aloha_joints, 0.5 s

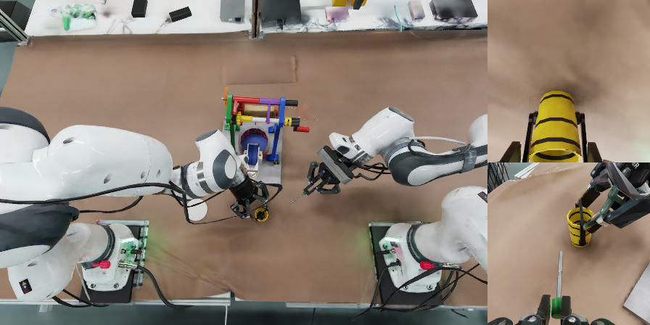R joints 114 -78 -104 -161 -64 141 -48, 170 -174 118, -43 58 -69, 83 55 -5, 11. L joints -64 18 -3 -133 -77 139 -42, 103 -5 68, -50 -42 -76, 65 -76 -1, 57. Camera -10 28 930, 33 2 -94, 0 -100 -3
[-1.121, 0.320, -0.046, -2.328, -1.341, 2.428, -0.728, 0.67, 1.996, -1.361, -1.820, -2.810, -1.113, 2.464, -0.842, 0.13]

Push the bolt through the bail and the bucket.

[-1.121, 0.320, -0.046, -2.328, -1.341, 2.428, -0.728, 0.19, 2.132, -1.421, -1.936, -2.694, -1.162, 2.502, -0.939, 0.00]
